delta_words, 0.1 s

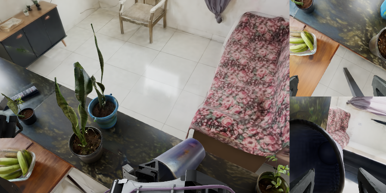R 20 751 322, 41 39 83, -1 -90 43, 50. L -475 598 395, 3 89 46, 100 -4 0, 90. Camera 894, -2 75 66, 100 2 0

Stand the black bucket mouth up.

R right 3 away 4 tipleft 1 close 1
